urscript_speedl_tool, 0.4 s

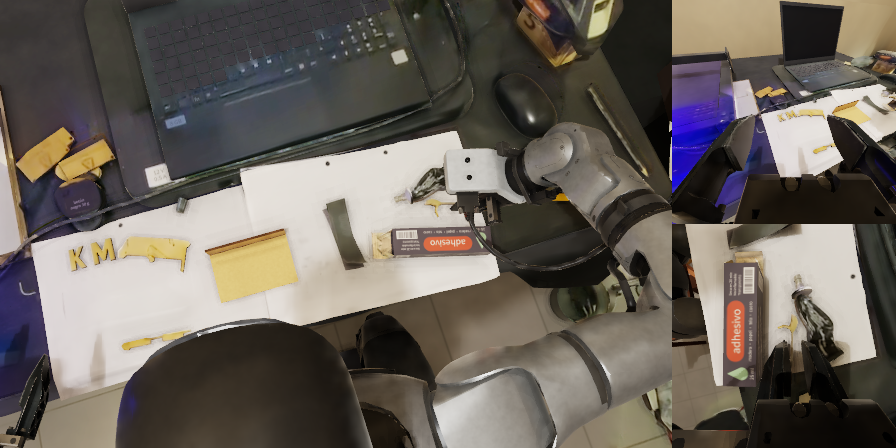R 157 715 195, -51 86 -4, -5 2 100, 15. L -328 588 -5, 11 28 95, 99 -4 -10, 80. Camera 736, 0 97 22, 100 0 0

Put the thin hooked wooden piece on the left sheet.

speedl(in_tool([-0.001, -0.001, 0.002, 0.01, 0.00, -0.02]), a=5) # right
rq_move(231) # right
speedl(in_tool([0.000, 0.000, 0.000, 0.00, 0.00, 0.00]), a=5) # left
rq_move(0) # left
